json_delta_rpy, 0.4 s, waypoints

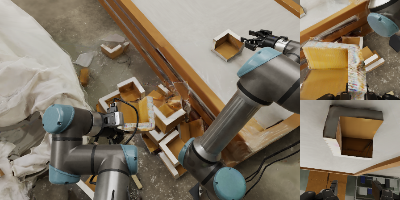R 431 -843 442, 94 -1 -35, -2 99 -10, 60. L 375 -53 499, -6 -53 -85, -82 51 -26, 21. Camera 57 83 1257, 40 -32 -86, -62 -78 0

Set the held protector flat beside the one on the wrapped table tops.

{"right": {"position": {"x": 56.4, "y": 116.2, "z": 59.6}, "rotation": {"roll": 12.0, "pitch": 6.9, "yaw": 1.8}}, "left": {"position": {"x": 0.1, "y": 0.1, "z": 0.0}, "rotation": {"roll": 0.0, "pitch": 0.0, "yaw": -0.1}, "grip": 0.00}}
